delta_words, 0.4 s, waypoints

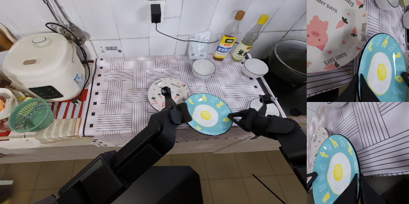R 303 494 213, -42 70 57, 77 61 -18, 4. L 116 494 231, 52 71 48, 79 -61 3, 5. Base. Camera 572, -1 87 49, 100 1 0

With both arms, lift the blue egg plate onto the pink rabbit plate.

R left 109 up 10 away 85 tipaway 1 ccw 1 close 4 L left 109 up 7 away 84 tipaway 1 tipright 1 close 5 B500500500
